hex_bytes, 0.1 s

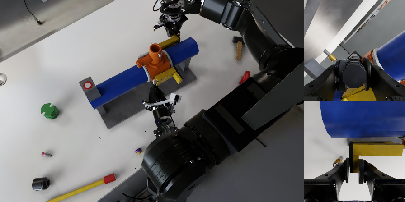R 83 697 571, 5 100 -1, -87 4 -50, 18. L 13 761 349, -23 17 96, -71 -71 -4, 23. Camera 852, 0 93 37, 100 0 0

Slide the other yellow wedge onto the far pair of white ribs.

80782C80F7E68177F9F4B800800800800800800E2A
